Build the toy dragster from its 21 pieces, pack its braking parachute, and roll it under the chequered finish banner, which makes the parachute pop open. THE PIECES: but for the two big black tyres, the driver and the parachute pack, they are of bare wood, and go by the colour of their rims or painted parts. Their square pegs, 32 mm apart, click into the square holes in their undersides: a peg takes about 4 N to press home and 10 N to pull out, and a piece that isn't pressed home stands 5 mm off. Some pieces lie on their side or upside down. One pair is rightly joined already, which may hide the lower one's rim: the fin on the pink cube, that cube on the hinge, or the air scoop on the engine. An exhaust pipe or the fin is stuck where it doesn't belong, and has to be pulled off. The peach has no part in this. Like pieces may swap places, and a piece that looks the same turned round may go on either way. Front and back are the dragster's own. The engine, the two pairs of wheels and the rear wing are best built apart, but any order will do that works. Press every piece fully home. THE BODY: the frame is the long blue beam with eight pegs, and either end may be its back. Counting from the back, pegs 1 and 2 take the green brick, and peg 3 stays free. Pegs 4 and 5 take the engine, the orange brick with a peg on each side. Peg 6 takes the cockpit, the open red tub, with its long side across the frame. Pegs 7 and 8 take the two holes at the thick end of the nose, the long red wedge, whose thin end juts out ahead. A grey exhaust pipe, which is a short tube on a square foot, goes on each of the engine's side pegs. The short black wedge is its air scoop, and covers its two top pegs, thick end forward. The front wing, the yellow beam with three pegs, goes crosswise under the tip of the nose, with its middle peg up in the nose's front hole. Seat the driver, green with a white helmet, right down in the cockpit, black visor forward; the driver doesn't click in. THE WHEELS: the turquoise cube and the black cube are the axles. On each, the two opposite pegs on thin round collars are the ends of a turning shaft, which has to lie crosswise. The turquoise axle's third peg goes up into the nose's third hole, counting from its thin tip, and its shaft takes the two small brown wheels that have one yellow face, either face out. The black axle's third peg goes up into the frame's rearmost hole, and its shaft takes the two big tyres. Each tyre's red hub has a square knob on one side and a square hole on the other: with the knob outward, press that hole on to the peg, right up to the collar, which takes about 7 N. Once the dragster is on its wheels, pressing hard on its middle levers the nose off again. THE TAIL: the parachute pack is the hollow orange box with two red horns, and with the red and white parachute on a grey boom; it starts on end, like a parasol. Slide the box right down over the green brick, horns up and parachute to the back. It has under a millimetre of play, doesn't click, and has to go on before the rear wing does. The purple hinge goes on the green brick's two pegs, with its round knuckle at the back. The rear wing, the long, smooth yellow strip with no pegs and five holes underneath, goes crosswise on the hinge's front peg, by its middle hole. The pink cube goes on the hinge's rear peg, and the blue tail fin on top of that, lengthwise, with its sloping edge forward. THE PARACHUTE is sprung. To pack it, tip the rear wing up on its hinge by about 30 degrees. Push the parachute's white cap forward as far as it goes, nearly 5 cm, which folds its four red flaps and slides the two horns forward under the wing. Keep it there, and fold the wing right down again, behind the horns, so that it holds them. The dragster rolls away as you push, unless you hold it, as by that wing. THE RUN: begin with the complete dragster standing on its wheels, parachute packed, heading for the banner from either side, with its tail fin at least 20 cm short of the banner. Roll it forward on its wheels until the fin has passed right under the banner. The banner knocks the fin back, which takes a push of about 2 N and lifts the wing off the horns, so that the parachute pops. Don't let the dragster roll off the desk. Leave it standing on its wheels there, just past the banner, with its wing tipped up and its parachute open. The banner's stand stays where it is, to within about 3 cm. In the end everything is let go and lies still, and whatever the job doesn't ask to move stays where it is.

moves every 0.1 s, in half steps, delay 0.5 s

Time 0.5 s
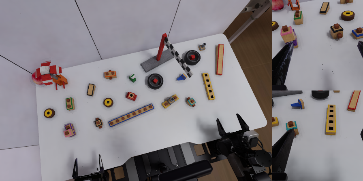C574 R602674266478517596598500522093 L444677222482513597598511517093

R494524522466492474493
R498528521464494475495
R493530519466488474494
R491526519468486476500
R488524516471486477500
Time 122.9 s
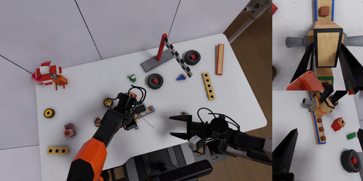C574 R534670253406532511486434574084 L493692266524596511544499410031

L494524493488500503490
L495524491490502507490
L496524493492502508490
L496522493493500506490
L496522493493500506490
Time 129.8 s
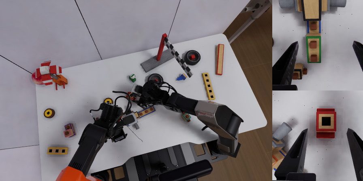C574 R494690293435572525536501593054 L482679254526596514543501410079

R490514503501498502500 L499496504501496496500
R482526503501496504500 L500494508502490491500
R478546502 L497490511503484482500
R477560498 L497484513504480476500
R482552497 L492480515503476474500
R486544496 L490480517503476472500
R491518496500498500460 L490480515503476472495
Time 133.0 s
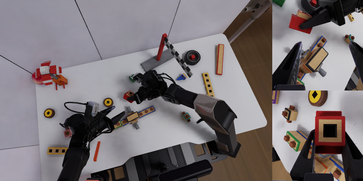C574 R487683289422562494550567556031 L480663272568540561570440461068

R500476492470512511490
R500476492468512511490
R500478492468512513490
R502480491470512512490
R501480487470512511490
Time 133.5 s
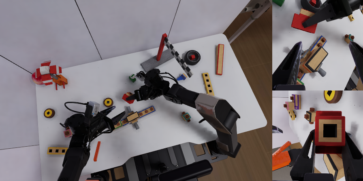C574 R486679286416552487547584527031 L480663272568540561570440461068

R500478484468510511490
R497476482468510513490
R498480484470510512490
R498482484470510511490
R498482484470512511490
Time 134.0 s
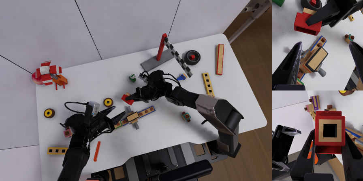C574 R486675284410539483541591495031 L480663272568540561570440461068

R498482484470512511490
R498484484470512511490
R498484484468512513490
R498484484468510513490
R498486484470510511490
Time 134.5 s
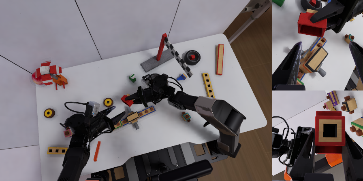C574 R485672282405526484530588464031 L480663272568540561570440461068

R498488486469512509490
R498488484470510511490
R495488483470508511490
R496492487477508508490
R497498490485506504490
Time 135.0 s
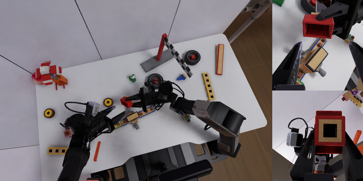C574 R484668280401512490516575436031 L480663272568540561570440461068

R498500492492502502490
R498500494
R499500496
R499502496
hold
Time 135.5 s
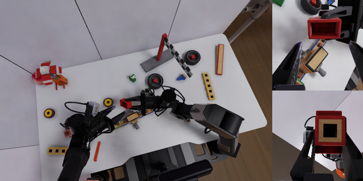C574 R484665278400503497504558419031 L480663272568540561570440461068

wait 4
L510502512499498498500
L517502524
L523508525
L522512521
L521510515
L515508510
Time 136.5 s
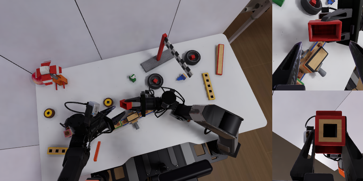C574 R484665277400502498503556417031 L480663272568540561570440461068

L512508507
L510506507
L511504509
L511504511
L507502509
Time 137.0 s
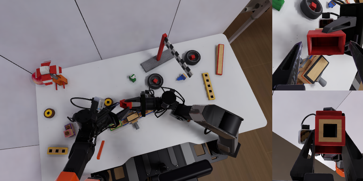C574 R484665277400502498503556417031 L485665277568540562570440462068

L503498503500500500467
L500496500500500500467
L500494500500500500479
L500496500500500500484
L500496500502500499484
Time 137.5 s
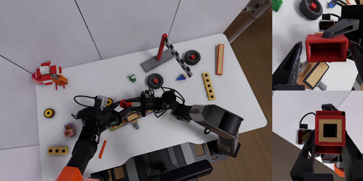C574 R484665277400502498503556417031 L487666279568540561570440462068

L500498500502500499484
R500504500499500498516 L502498499
R500506500499500498516
R500504500499500498514
R500504500
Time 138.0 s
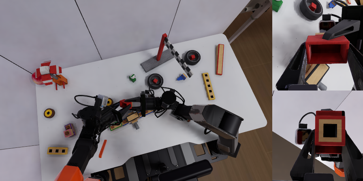C574 R484665277400502498503556417031 L487666279568540561570440462052

R518500503
R535494505501500502500
R560490506
R575486508
R558488509
R560482506 L501504504499500504490
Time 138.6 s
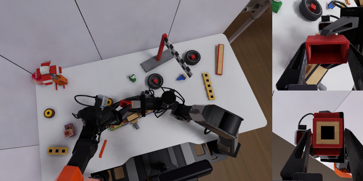C574 R484665277400503498503555417046 L487666279568540562570440462052

R568478500 L506508507498502509490
R579474501 L510512507496506509490
R581468498503502503517 L518514512496508514490
R580466496502502501517 L521518515495510518490
R579464494502502501509 L525516514495512520490
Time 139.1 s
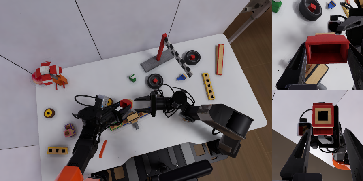C574 R496666277400503497504555417046 L487666279568540562570440462052

R579460493503504503513 L525516514495512520490
R578458491503504503513 L525516509495512520490
R580458488502502501508 L525516509498512521490
R580456488503502503506 L524516506498514521490
R578454489503504503505 L526514503496516522490
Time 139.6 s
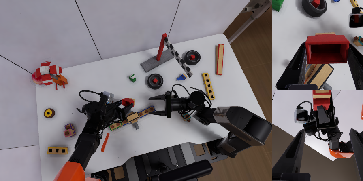C574 R513663275400504496505555417062 L490669282565549557575448459052

R570460491503504503500 L523512502495514520490
R560464492505504503500 L525514501496518522490
R552470494505504503500 L527516499495522526490
R532480497 L529518494494524529490
R515488500 L529516492495526528490
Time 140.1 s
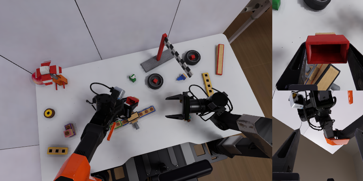C574 R530656272400504496506555416078 L495673284560563550579462453052

R506496500 L528516488495526526490
R504496501 L523518487495526526490
R504498501 L522520483495526526490
R504496499 L522520481494528524490
L519520478494528524490
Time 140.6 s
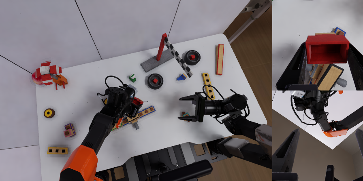C574 R540650270400502497504556417079 L500676283551577538577478440052

L517520479494528524490
L516522475494530524490
L514522477496528522490
L510514485496516514490
L507512488496514509490
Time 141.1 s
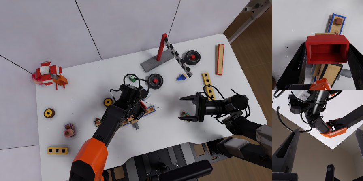C574 R541650270400502497503556417079 L504680279539589525565492425052

L504512486497516511490
L503512487496512509490
L502514493497506505490
L498514499
L496516499
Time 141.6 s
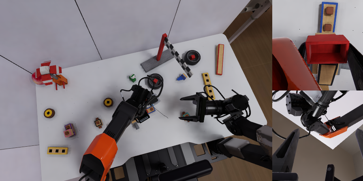C574 R541650270400502497503556417079 L507685274528595516549500413052

L491518498
L493514498
L496508499
hold
hold
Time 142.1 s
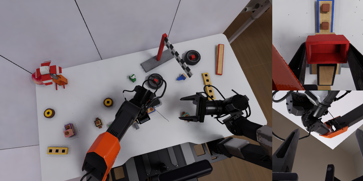C574 R541650270400502497503556417079 L507687273524596513544501410052

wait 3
L495508495
L493516491499502496490
L493514490
L492510492
L493508496
L495506497
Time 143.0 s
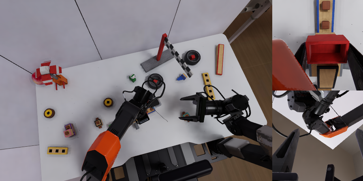C574 R541650270400502497503556417079 L506689273524596512544501410052

L497508497
L499510498
L499510498
L499510498
L499510498
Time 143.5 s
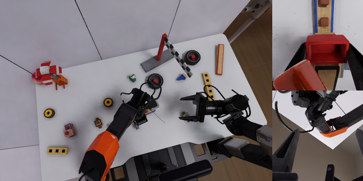C574 R541650270400502497503556417079 L505692271525596512543500410052

L499510498
L500506500
L500504500
hold
hold
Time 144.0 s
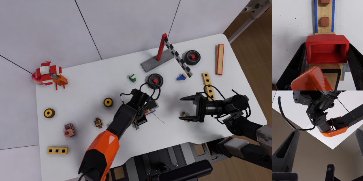C574 R541650270400502497503556417079 L505694271525596512543500410052

L499506498499500502490
L498510499
L497514497497500503490
L497516497
L496520495
L496522495495500504490
L496520495495500504490
L496516495495500504490
L496514495
L496514495
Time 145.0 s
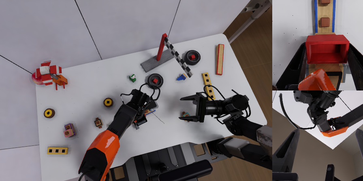C574 R541650270400502497503556417079 L504695271525596512543500410052

L496514495
L496514495
L497514497
L497512497
L497512497
L497512497
L497512497
L497512497
L496512495
L500502500500500500490
L501492504503500497490
L501492504503500497523
L501494502501500498523
L501494502502500499517
L502492501
L503492503
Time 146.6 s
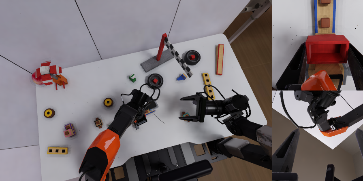C574 R541650270400502497503556417079 L505696271525596512543500410052

L503490503
L502492501
L499480498
L495466495
L491438496
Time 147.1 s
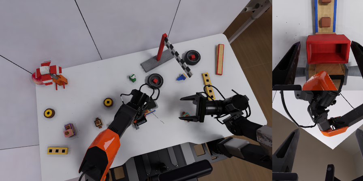C574 R541650270400502497503556417079 L504697271525596511543500410073

L491420496
L492426531506490490500
L495440564507482481500
L490462582511480480491
L487480580512482482491
L488486570510484483494
L484494571512484482489
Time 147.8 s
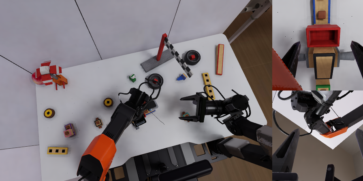C574 R541650270400502497503556417079 L503685270526596511543499410073

L479500574512482482490
L478506569510484485494
L477516565508486485493
L478520569510486485494
L472524570510484485500
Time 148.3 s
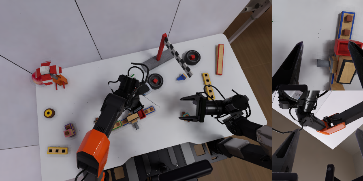C574 R541650270400502497503556417079 L501677287538589524554499416063

L472530562510486485500
L477530550509490489500
L480528539504492493500
L486522533504494493500
L487516528505496495500
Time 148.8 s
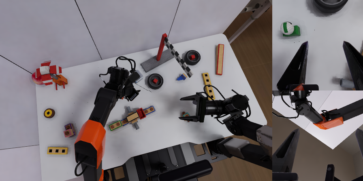C574 R541650270400502497503556417079 L497679304547580538564499423050

L492510517
L493510512501496498500
L496508514
L494510514501498496500
L493512512501498496500
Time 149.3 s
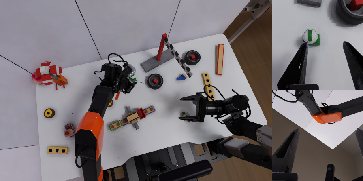C574 R541650270400502497503556417079 L493684315550573547569499428050

L492510515
L491508513501496498500
L494506510
L497502505
hold
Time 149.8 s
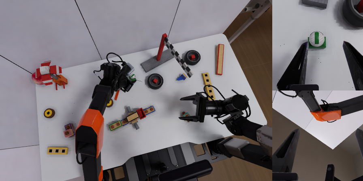C574 R541650270400502497503556417079 L492686318551571549570498429050

hold
L503512503501504502500
L508520508500508506500
L511532511499504504500
L513534511
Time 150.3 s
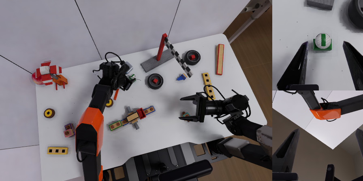C574 R541650270400502497503556417079 L491687320551570550571498430050

L515530508
L511528503
L507514502498500501460
L504500501500500500460
L504476499500500500463
L504456499502500499473
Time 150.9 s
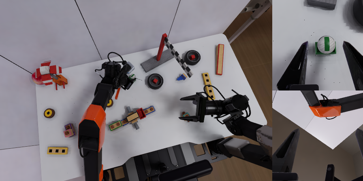C574 R541650270400502497503556417079 L492692323551570550570500428050

L510432485504506499473
L516416467504510499473
L524414437504514499490
L529420417504516499490
L530442413499516498490
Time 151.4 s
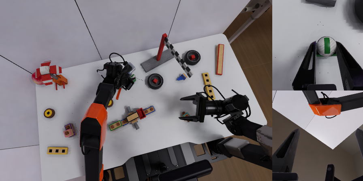C574 R541650270400502497503556417079 L493694323551572548570499428027

L525460420499514498490
L521468428500512500490
L523476425500512500490
L525478425502514499490
L526478422502514499490
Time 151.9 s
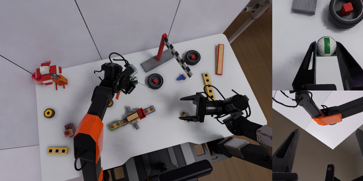C574 R541650270400502497503556417079 L497677311555570545564500423027

L524488423500514500490
L524494423500514500490
L522500430500512500490
L517500450502510499490
L513506463502508499490
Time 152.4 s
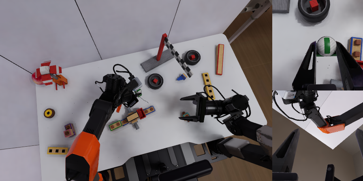C574 R541650270400502497503556417079 L502671293559570539555500417027

L510514470500506500490
L510518470500506500490
L509514475
L507508479500504500490
L503508487
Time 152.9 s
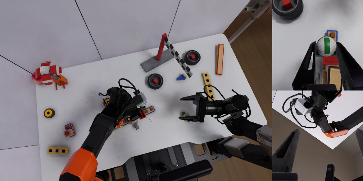C574 R541650270400502497503556417079 L506670279563570534548500412027

L498510494
L497514497
L496514499
L496510499
L496506499
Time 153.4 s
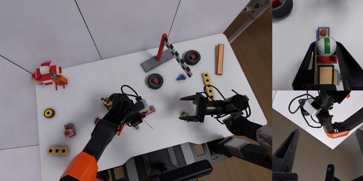C574 R541650270400502497503556417079 L507674273564571531545499411027

hold
hold
hold
hold
L498504499501502498490
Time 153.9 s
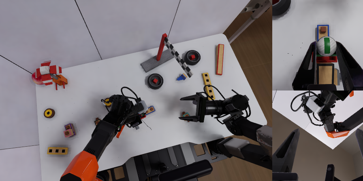C574 R541650270400502497503556417079 L507677273564571531544499410027

L495510495503504495490
L490512493
L490512493
L495510497
L498512501
L500510500
L500510500
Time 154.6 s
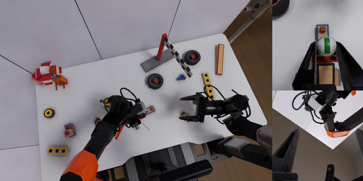C574 R541650270400502497503556417079 L506678272566569530542500409027

L500510500
L500510500
L499506498
hold
hold
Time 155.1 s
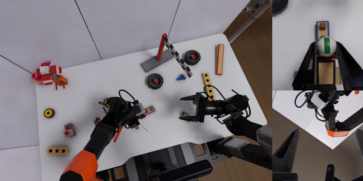C574 R541650270400502497503556417079 L505680272566568531543500410027

hold
hold
L500508500
L500516500
L499522498496500501490
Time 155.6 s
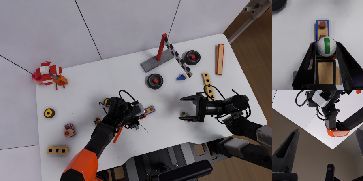C574 R541650270400502497503556417079 L505681272566569531543500410027

L499520498
L500516500
L500516500
L499518498
L499514498
L499510498
L499510498
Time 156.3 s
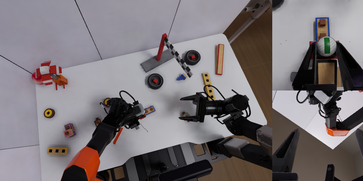C574 R541650270400502497503556417079 L505685272566569530543499409027

L499510498
L499510498
L499510498
L499510498
L499510498
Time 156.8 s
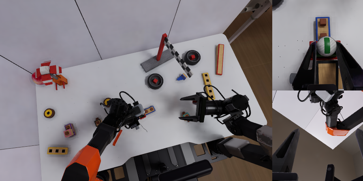C574 R541650270400502497503556417079 L506686272566568531542500409027

L498508499
L498508499
L499508498
L499508498
L498508499
L498508499
L498508499
L498508499
L498508499
L498508499
L500498500500500500490
L501490504503500497490
L501492504503500497514
L501494502501500498508
L501492502501500498506
L501488502
L499488502
L499488502
L501490502
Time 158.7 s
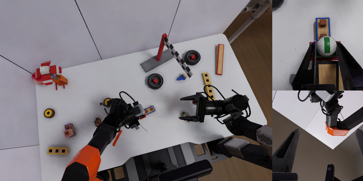C574 R541650270400502497503556417079 L506686272567568531542500409032

L500492500
L495478497
L488464495
L470446490501502504500
L456434485500502508500
L442448479500502515500
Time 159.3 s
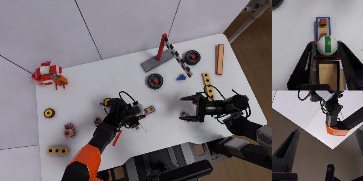C574 R541650270400502497503556417079 L506686272567567531542499409035

L433468475500504521500
L438486478496502522500
L438492478494502522504
L434494473494506524500
L434496473494504524500
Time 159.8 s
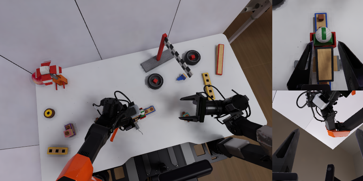C574 R541650270400502497503556417079 L499677268565570529540500408035

L434496473496504522500
L431500469496506524500
L434502471494504522500
L436502470494504522506
L432504471494504524506
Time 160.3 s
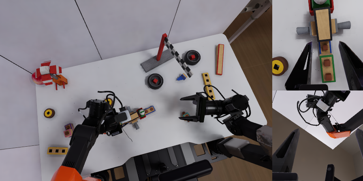C574 R541650270400502497503556417079 L484675262551583523534505406038

L434506471494504524500
L436508470496504522500
L433510467494506522500
L434510464492504523500
L435514466492504523506
